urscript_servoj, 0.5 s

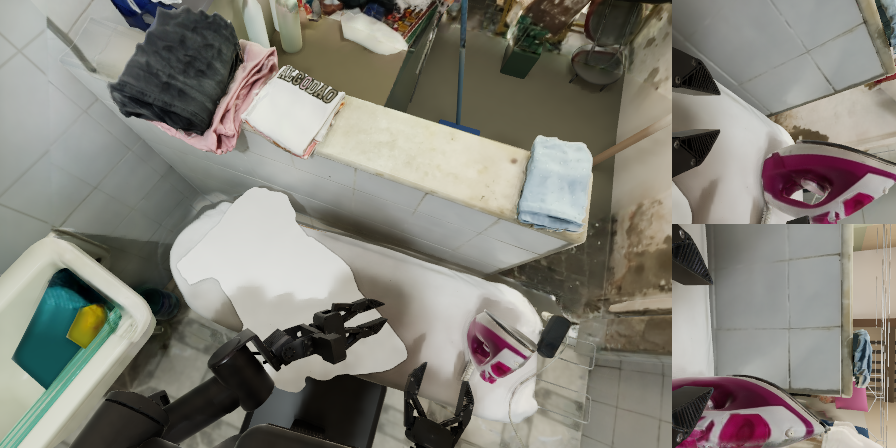R joints 65 -20 8 -130 -3 -23 -25, 247 -239 184, 98 -9 -20, -9 -100 0, 88. L joints 21 22 -34 -135 -25 27 -25, 318 -67 159, 57 -71 -40, -82 -48 -31, 32. Camera 233 13 1012, 29 10 -95, 33 -94 0
servoj([1.1399, -0.3535, 0.1470, -2.2696, -0.0557, -0.3954, -0.4300]) # right
rq_move(36) # right
servoj([0.3628, 0.3908, -0.5848, -2.3523, -0.4308, 0.4673, -0.4277]) # left
rq_move(176) # left

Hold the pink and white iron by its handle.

servoj([1.0840, -0.3860, 0.1397, -2.0693, -0.1192, -0.5596, -0.4574]) # right
servoj([0.1927, 0.3147, -0.7568, -2.1719, -0.5093, 0.3935, -0.4544]) # left
rq_move(219) # left
